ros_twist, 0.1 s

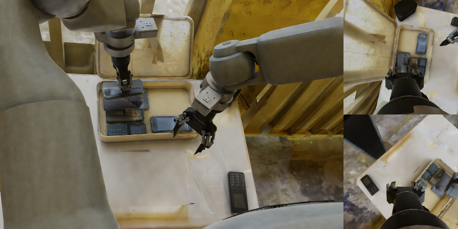R 386 -40 70, -14 16 -98, 73 68 1, 71. L 574 117 73, 2 -12 -99, -99 -17 0, 51. Camera 5 206 861, 50 -23 -83, -13 -97 19

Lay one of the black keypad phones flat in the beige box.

right_twist: {linear: {x: -0.089, y: -0.105, z: -0.001}, angular: {x: -0.02, y: -0.02, z: 0.49}}
right_gripper: {position: 0.071}
left_twist: {linear: {x: 0.009, y: -0.133, z: 0.003}, angular: {x: -0.01, y: -0.01, z: -0.10}}
left_gripper: {position: 0.039}
